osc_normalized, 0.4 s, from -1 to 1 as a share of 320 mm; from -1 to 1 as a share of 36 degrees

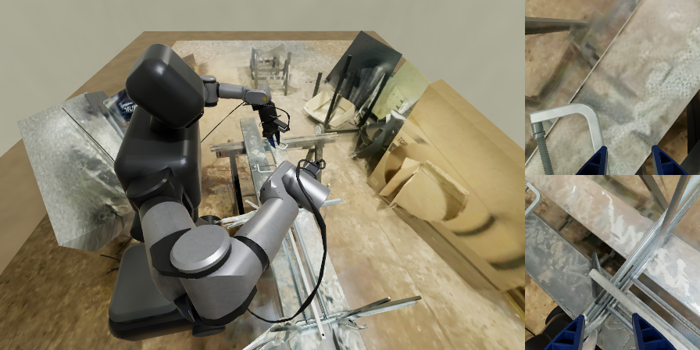R 372 -125 214, 22 53 -82, 64 -71 -29, 31. L 433 340 43, 21 -27 -94, -79 -61 0, 29. Camera 181 -560 831, 13 65 -74, 98 -19 0

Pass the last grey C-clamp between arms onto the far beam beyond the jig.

[0.000, 0.000, 0.000, 0.000, 0.000, 0.000, 0.37, -0.041, -0.254, 0.021, 0.000, 0.002, -0.836, 0.41]
